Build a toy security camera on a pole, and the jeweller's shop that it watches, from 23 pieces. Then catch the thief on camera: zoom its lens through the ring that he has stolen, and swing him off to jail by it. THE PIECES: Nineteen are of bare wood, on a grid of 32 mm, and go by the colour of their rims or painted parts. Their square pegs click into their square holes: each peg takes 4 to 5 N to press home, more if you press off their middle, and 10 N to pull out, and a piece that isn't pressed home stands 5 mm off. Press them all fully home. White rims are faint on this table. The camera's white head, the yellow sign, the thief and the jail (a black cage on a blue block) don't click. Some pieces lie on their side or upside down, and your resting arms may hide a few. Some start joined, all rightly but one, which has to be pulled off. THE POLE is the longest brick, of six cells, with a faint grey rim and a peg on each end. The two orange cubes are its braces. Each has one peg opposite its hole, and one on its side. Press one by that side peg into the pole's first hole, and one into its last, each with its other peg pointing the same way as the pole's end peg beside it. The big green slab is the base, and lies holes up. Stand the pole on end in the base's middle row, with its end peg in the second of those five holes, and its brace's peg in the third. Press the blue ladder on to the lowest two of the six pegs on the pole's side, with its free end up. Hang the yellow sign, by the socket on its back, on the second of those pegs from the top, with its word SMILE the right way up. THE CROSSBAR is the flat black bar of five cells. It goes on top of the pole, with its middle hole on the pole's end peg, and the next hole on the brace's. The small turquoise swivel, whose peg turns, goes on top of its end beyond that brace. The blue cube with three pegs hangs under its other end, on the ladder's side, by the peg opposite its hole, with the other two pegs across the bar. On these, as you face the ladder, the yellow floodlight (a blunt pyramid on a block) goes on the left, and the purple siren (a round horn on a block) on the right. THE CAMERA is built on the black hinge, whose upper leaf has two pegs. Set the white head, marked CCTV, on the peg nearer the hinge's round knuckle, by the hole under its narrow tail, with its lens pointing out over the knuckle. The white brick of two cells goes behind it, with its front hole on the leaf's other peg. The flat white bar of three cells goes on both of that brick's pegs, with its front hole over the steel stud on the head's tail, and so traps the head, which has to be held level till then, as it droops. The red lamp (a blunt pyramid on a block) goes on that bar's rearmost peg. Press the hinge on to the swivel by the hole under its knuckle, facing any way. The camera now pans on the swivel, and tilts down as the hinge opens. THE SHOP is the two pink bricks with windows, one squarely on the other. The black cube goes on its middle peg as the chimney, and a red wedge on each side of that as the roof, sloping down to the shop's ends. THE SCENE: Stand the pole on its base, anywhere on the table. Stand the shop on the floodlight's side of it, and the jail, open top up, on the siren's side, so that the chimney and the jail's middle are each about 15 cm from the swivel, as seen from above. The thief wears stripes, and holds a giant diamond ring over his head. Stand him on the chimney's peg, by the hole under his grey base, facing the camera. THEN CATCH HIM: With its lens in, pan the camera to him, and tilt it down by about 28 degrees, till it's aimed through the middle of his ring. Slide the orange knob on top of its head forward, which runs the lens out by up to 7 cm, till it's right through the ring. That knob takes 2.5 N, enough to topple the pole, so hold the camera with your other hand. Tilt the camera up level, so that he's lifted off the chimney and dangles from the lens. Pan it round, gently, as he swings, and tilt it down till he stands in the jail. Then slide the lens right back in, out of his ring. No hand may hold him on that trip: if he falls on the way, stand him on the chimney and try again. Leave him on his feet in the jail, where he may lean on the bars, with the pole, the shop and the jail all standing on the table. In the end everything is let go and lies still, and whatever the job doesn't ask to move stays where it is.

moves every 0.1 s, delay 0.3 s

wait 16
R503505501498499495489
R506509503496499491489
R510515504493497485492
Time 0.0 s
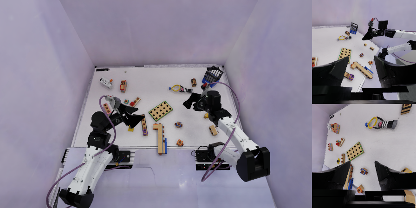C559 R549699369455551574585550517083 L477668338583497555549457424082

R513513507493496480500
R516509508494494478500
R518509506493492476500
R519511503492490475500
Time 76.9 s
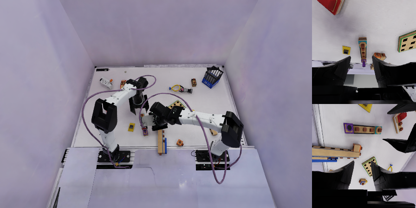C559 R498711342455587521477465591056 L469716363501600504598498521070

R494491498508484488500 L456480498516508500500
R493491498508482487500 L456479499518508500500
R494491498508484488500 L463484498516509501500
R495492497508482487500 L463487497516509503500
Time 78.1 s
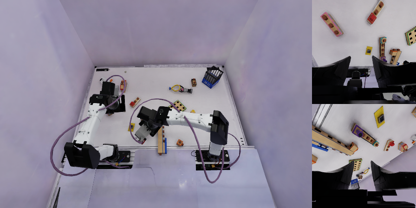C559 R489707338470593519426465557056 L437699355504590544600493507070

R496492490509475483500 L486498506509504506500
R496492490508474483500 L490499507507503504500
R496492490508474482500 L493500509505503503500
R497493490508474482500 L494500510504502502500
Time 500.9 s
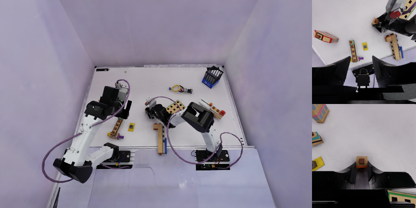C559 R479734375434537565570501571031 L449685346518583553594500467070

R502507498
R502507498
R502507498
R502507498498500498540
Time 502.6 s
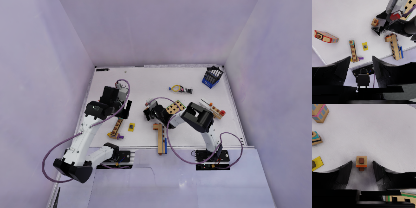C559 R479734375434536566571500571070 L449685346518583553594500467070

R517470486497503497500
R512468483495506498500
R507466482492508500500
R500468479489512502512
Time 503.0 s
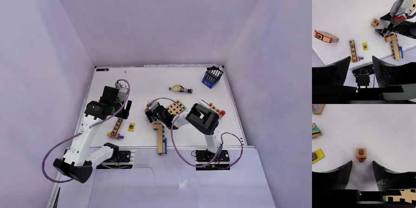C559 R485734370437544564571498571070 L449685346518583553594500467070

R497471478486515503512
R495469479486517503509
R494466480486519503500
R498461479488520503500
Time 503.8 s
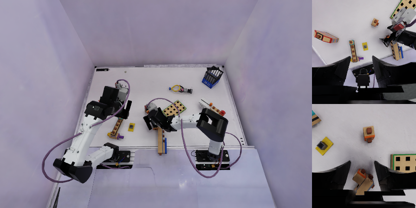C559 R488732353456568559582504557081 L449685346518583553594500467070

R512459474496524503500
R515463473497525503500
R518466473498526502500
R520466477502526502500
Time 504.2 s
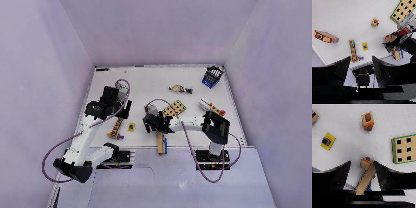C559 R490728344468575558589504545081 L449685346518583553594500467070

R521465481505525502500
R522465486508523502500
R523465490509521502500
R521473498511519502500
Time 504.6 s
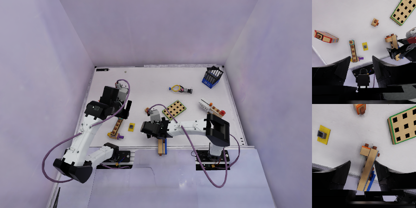C559 R495725332484579559597500526081 L449685346518583553594500467070

R518481503511516503500
R512483508510513504500
R507489510509509505500
R505493511507507504500
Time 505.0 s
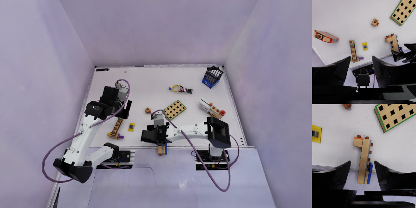C559 R501722326496577564599495511081 L449685346518583553594500467070

R504496511506505503500
R500497511506504504500
R499495511506503504500
R499497511505503504500
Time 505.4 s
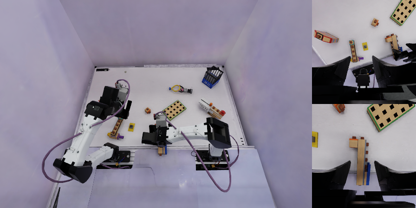C559 R504723326501575567600495504081 L449685346518583553594500467070

R498497512505503504500
R498497512505503504500
R498495511505503503500
R498493511505503503500
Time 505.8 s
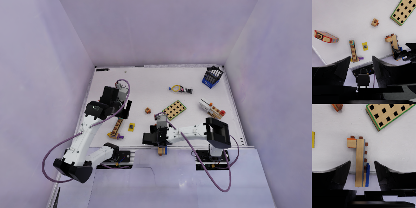C559 R505724327501574567600495504081 L449685346518583553594500467070

R498491511505503503500
R498490511505503503500
R498490511505503503500
R498489511505503503500
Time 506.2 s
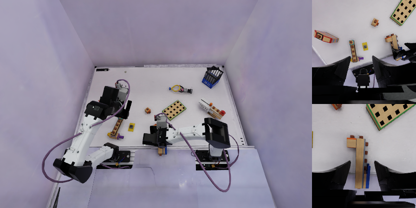C559 R505726327501574567600495504081 L449685346518583553594500467070

R498489511505503503500
R498489511505503504500
R498489511505503504500
R498489511505503504500
R499489511505503503500
R499489511505503503500
R499489510504502503500
R499490508504502503500
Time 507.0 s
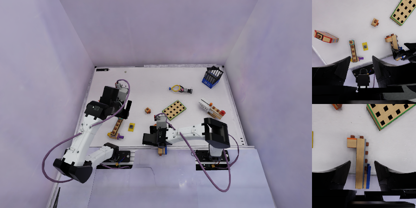C559 R504726327501574567600495504081 L449685346518583553594500467070

R499490508504502503500
R499490508504502503500
R499490507503502503500
R499491507503502503500
R499491507503502503500
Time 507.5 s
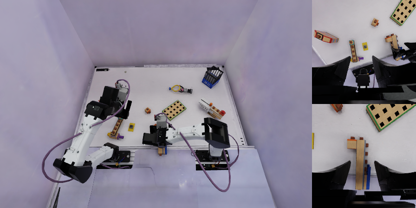C559 R504726327501573568600496503081 L449685346518583553594500467070

R499491507503502503500
R499490507503502503500
R500491507503502503500
R499491506503502502500
R499491505503502503500
R499491505503502503500
R499491505502502503500
R499491504502501503500
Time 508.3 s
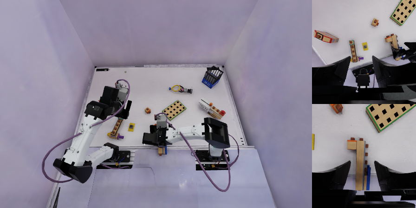C559 R504726328501573569600496503081 L449685346518583553594500467070

R498501508503502504500
R498508511503503505500
R498508511503503505500
R496509512503503505500
R495509511503503504500
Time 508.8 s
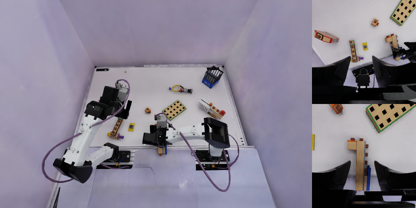C559 R505727328501572569600496503081 L449685346518583553594500467070

R496511510503502503500
R497508509502502502500
R497505508502501502500
R496504508502501503500
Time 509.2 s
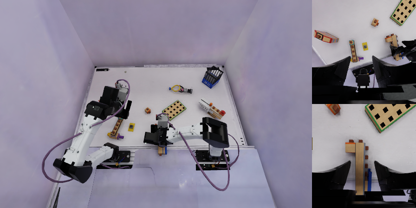C559 R505731330500572570600499500081 L449685346518583553594500467070

R498505508502501502500
R499506508
R498505507
R498505507
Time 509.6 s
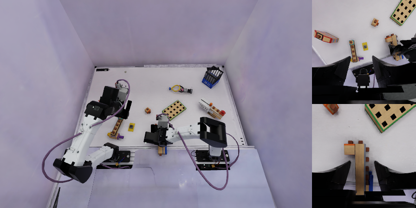C559 R504733332500572570600501499081 L449685346518583553594500467070

R499503506
R499502505
R500502504
R500502503
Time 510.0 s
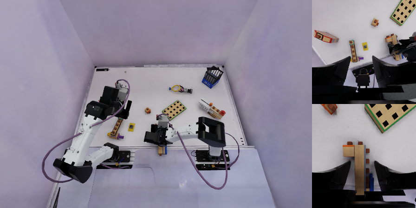C559 R504735333500571570600502499081 L449685346518583553594500467070

R500503503
R500503503
R501503503
R501502503
R501503503
R501503503
R501503503
R501502502
R501503502
R501503501
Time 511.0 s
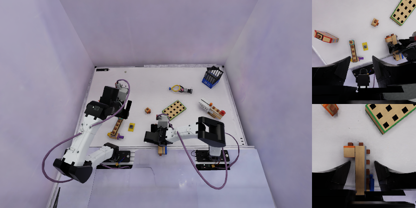C559 R504735333499570571600502499081 L449685346518583553594500467070

R501503501
R501503501
R501503501
R501503501
R501503501
R501503501500500500460
R501503500500500500460
R500502499499500500460
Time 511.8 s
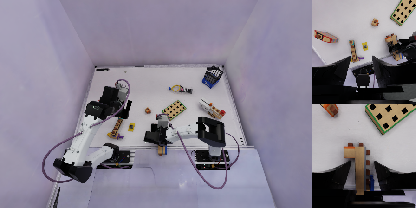C559 R504735334500570572600502499081 L449685346518583553594500467070

R497502497498500501460
R497502497498500501460
R497502497498500501460
R497502497498500501460
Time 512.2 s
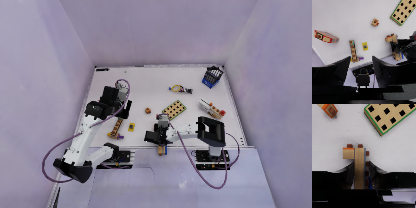C559 R505735335500569572600501499043 L449685346518583553594500467070

R497502497
R497502497
R497502497
R497502497
R497502497
R497502497
R497502497
R497502497
R496489497
R495476498
R496462498498498500490
R495447499498496499490
R494444499499495500490
R495450500499489497490
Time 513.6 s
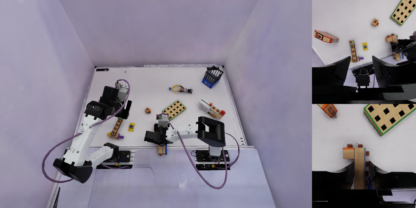C559 R505734335501569572600499499043 L449685346518583553594500467070

R498462500499483493490
R500473501499479488490
R498477502499476487490
R496477503499474487490
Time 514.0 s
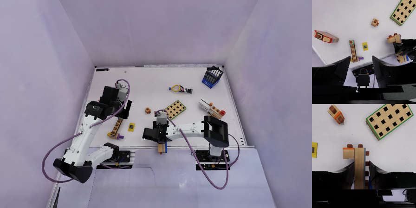C559 R504725335500570572600495504043 L449685346518583553594500467070

R494476504500473488490
R492475506501473489490
R491476506501473490490
R491477507502473489490
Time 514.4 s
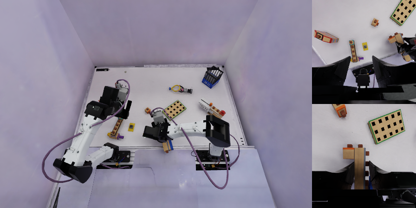C559 R506724336499571570595478524043 L449685346518583553594500467070

R492477507502473489490
R491476508503472490490
R490475508504472490490
R489474509505472491490
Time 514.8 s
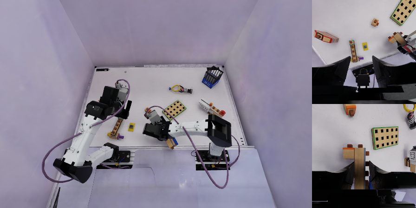C559 R506722339494572570582463544043 L449685346518583553594500467070

R487473510506472491490
R487473510506472491490
R486472511507473491490
R485472512507473492490
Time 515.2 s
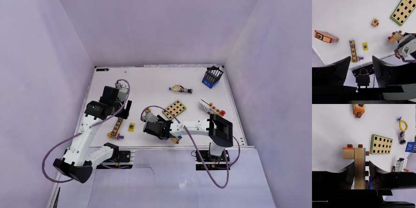C559 R506721341489572569562451561043 L449685346518583553594500467070

R484472512508473492490
R484475512508472492490
R483477512509472492490
R482478512510472493490 L506497502500505500500
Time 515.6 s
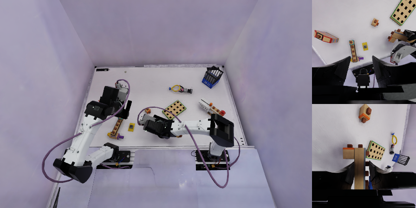C559 R505719344484571568538440571043 L449685346518583553594500467070

R480478512511473493490 L512493504499510500500
R478476513512473494490 L520488508499517500500
R476475513512473495490 L528486509498523499500
R476475513513473495490 L533486508498527499500
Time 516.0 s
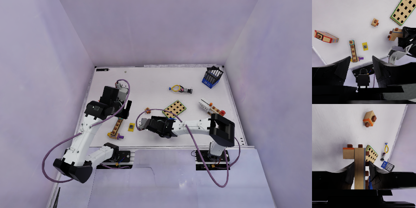C559 R505719347480571568513434574043 L449685346518583553594500467070

R477475513513474494490 L536486505498530499500
R476473512514474494490 L537486504499531498500
R475472512515474495490 L538486504499531498500
R475472511516474495490 L538488503499532497500
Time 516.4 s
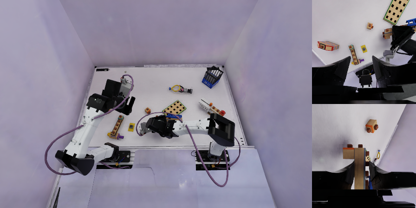C559 R503720351474569567483428567043 L455680351527583549587500451070

R475472511516474494490 L540488502499532497500
R474470510516475495490 L540490501499532496500
R474469510517475495490 L541489500500532496500
R475470508517477496490 L542490499500532495500
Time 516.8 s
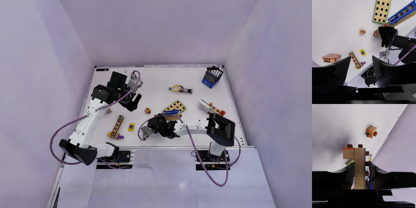C559 R501720354468566568459426553043 L465675355540582540572499430070

R476470507516478496490 L542491498501532494500
R476469506515480498490 L542492496501531494500
R476468506515481499490 L541493495501530493500
R478470505514483500490 L540493494501529493500
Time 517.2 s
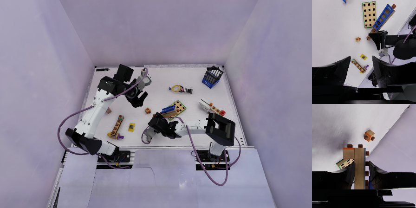C559 R499720357463564568439428534043 L475672358551581529551499414070

R479470504513484500490 L538493493500527493500
R480470503512486502490 L536496492500525493500
R480471502511488503490 L535498491500524493500
R482472502509490505490 L533504490499520494500
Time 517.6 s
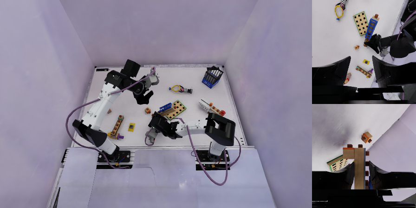C559 R497718358459561568428433517043 L486669361561577518529500404070

R482472501507492506490 L531507489499516495500
R483473501506493507490 L528508490498513495500
R485474501505494508490 L526508492499510495500
R485475501504495508490 L522509493498508496500
